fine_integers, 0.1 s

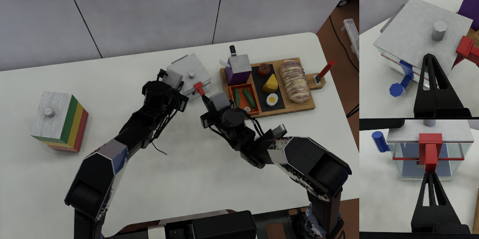R 413 -64 84, 87 35 -34, 38 -93 0, 0. L 460 4 110, 70 -55 -46, -62 -79 0, 0. Camera 71 65 922, 32 -5 -95, -15 -99 0
41264,-6378,8403,-23594,-4629,-16643,0,45989,402,10960,22908,-7941,14024,0

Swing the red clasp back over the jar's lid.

41486,-6285,9412,-23331,-4495,-16855,0,46005,410,10963,22903,-7959,14006,0
